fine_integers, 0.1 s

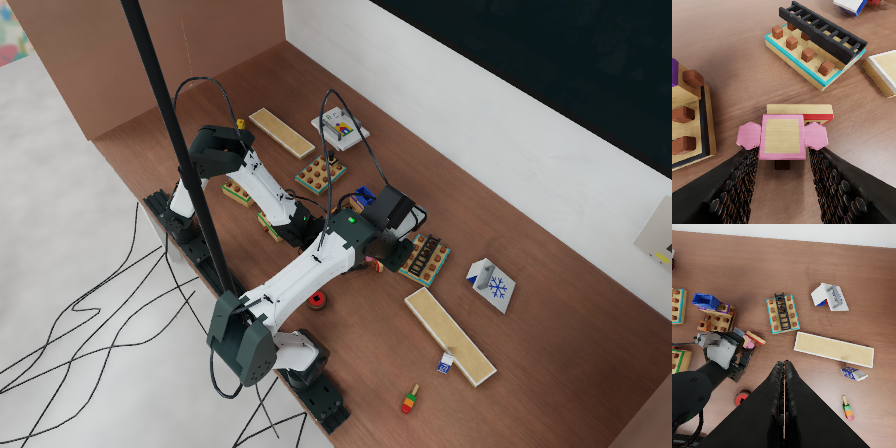R 283 -225 235, 57 4 -82, 8 -100 0, 0. L 310 -98 24, 64 -30 -71, -42 -91 -1, 51. Camera -168 -549 1070, 38 44 -81, 76 -65 0
28329,-22525,23489,-29748,-1259,-9333,0,31000,-9777,2384,26939,-6028,11219,5069

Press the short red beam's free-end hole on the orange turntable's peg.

28331,-22509,23475,-29744,-1263,-9333,0,31028,-9773,1699,26956,-6010,11002,5120
